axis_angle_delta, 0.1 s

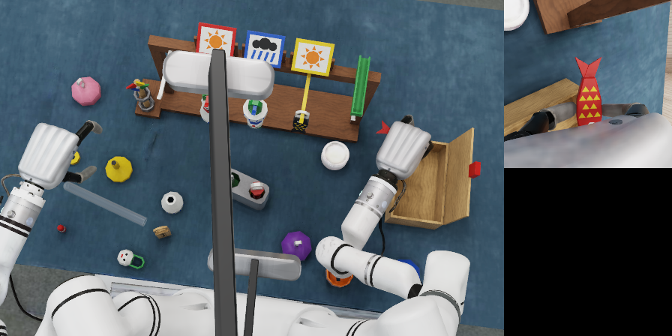R 430 -278 99, 51 -19 -84, 80 -26 54, 29, tips -2 93 126, -16 118 151, -14 79 81, -30 80 71, -46 83 61. L 298 327 240, 33 -59 -73, 87 -11 48, 62, tips 3 79 136, 19 135 150, 18 80 81, 34 81 71, 54 79 71. Camera -4 -1 1354, 26 3 -97, 11 -99 0

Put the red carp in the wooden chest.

right position: -0.4 -1.4 -0.2; rotation: 0.53 0.19 -0.82 10.3; gripper: 0.0; thumb: 0.0 0.0 0.0; index: 0.0 0.0 0.0
left gripper: 6.1; thumb: 0.0 0.0 0.0; index: 0.0 0.1 0.0
